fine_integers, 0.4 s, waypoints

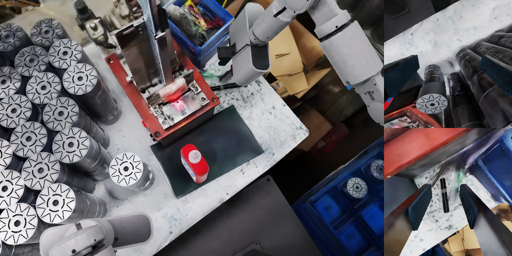R 568 -161 112, 19 25 -95, 89 -45 6, 37. L 339 254 195, 9 10 -99, 33 94 12, 88. Camera 269 106 863, 26 -15 -96, -49 -87 0
56836,-16079,11195,-25390,-15783,-4520,3749,33865,25357,19455,5185,30230,1760,8798

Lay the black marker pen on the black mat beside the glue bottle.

55452,-19246,5529,-24660,-16837,-3004,3723,33863,25350,19454,5188,30226,1756,8688
